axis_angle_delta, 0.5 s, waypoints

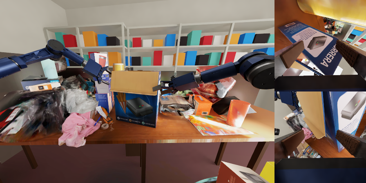R 455 -115 268, 55 72 -42, 60 -69 -41, 75. L 648 176 304, 44 -68 -59, 61 -25 75, 75. Base. Camera 2 1 401, 96 -2 -28, -2 -100 -1

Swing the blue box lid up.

right position: 0.3 1.4 -0.5; rotation: 0.80 0.23 -0.55 0.2
left position: 0.0 0.0 0.0
base: 0.0 0.0 0.0
